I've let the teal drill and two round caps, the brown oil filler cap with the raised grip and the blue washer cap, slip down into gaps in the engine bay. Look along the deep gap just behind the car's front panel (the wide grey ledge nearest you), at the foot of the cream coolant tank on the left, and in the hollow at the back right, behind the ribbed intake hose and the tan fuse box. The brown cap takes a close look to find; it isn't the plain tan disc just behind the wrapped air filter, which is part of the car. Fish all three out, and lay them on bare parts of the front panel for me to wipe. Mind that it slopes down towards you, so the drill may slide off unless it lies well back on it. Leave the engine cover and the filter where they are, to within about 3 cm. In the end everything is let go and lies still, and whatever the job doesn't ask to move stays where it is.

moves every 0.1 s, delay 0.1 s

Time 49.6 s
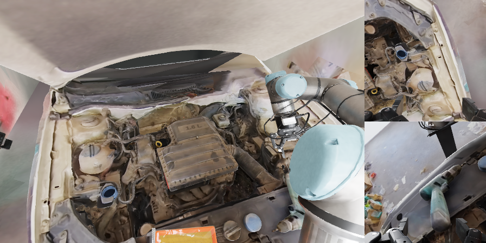C539 R610649378529580447412544517074 L384594337503588548400502503088

R500503500
R500503500
R500503500
hold
hold
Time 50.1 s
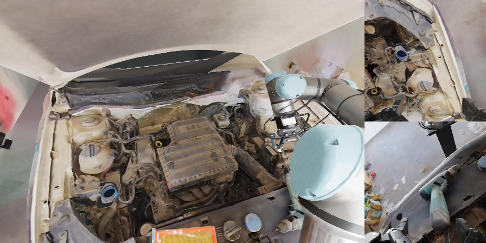C539 R610649378529580447412543517074 L384594337503588548400502503088

hold
hold
hold
hold
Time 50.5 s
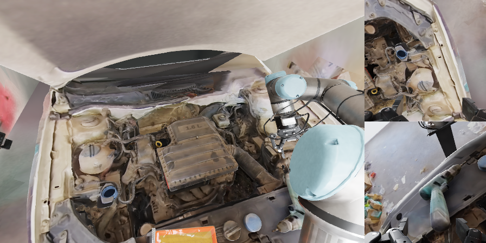C539 R610649378529580447412543517074 L384594337503588548400502503088

hold
hold
hold
hold
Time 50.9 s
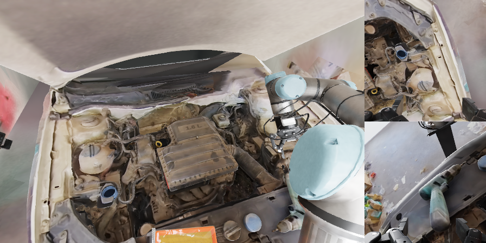C539 R610650378529580447412543517074 L384594337503588548400502503088

hold
hold
hold
hold
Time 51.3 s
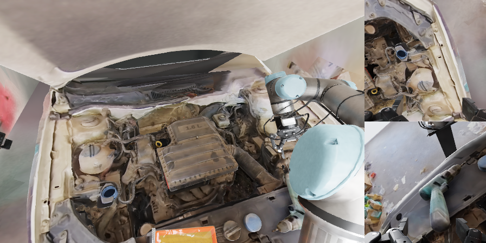C539 R610649378529580447412543517074 L384594337503588548400502503088

done
